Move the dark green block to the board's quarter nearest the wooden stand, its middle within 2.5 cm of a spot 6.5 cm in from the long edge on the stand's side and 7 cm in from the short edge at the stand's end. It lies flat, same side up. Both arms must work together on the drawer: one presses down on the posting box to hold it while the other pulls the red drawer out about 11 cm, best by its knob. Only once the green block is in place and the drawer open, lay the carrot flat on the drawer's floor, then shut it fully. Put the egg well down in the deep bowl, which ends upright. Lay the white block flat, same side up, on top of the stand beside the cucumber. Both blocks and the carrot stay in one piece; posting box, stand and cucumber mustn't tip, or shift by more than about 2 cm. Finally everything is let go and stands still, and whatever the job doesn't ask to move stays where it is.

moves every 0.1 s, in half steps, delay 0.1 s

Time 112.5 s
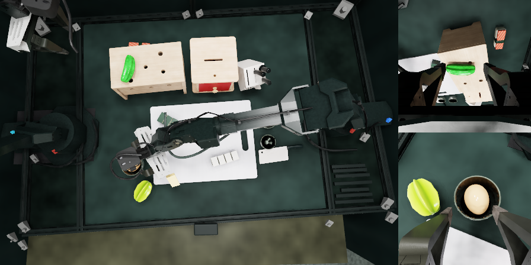C582 R453666250437570466454502589054 L418625325538592494514500599055

R577462516506506496500
R577468514506506495500
R577468514506508495500
R577470514506508495500
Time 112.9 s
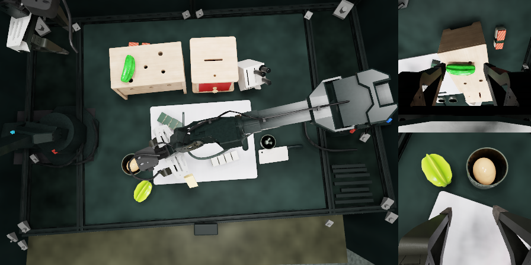C582 R465664250441575470457502590055 L418625325538592494514500599055

R577472514506506495500
R577474514506506495500
R577478516506506495500
R577480516506506495500
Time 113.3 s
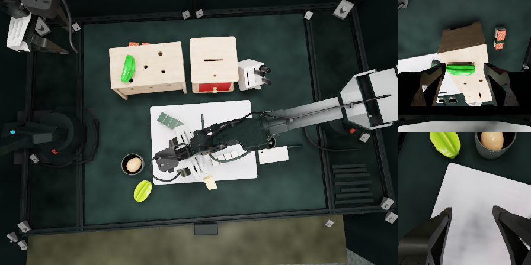C582 R482663251446580475461502592055 L418625325538592494514500599055

R579484514507506493500
R577484514507506493500
R579486512507506493500
R579488512507506493500
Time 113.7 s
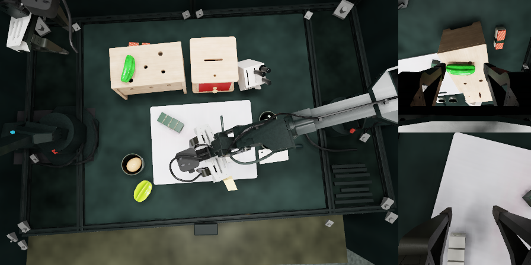C582 R496662252450584479465502594055 L418625325538592494514500599055

R579490514507506493500
R575492514507506491500
R547492512504504494500
R541494511504504496500
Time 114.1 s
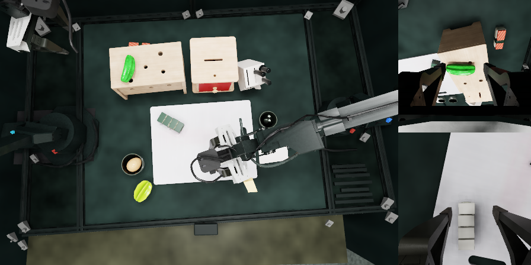C582 R510661252455588483468502595055 L418625325538592494514500599055

R541496513504504496500
R541496511504504496500
R529496508
R515506507504500498500
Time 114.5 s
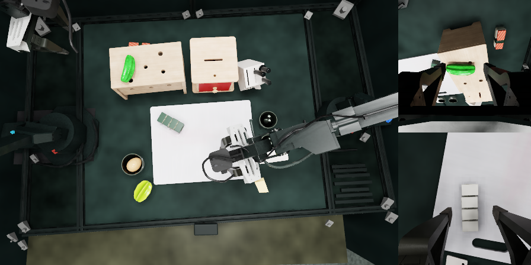C582 R518661253458590486470501595055 L418625325538592494514500599055

R505514508
R499518508
R497520508
R498520506
